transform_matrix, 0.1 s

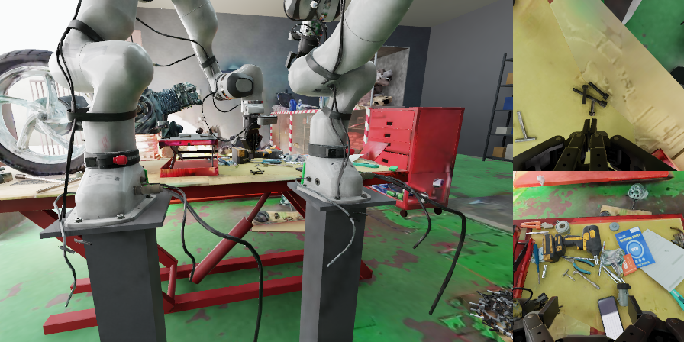R 349 -352 384, 46 1 -89, -1 -100 -2, 90. L 320 -129 69, 3 0 -100, -69 73 -2, 5. Camera -685 87 233, 95 -22 -22, -23 -97 0
right matrix: 0.888 -0.011 0.459 0.349 -0.019 -1.000 0.012 -0.352 0.459 -0.019 -0.888 0.384; gripper: 0.090
left matrix: -0.726 -0.687 0.027 0.320 -0.687 0.726 0.000 -0.129 -0.019 -0.018 -1.000 0.069; gripper: 0.005

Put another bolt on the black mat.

left matrix: -0.708 -0.706 0.002 0.313 -0.706 0.708 0.002 -0.124 -0.003 0.000 -1.000 0.076; gripper: 0.000
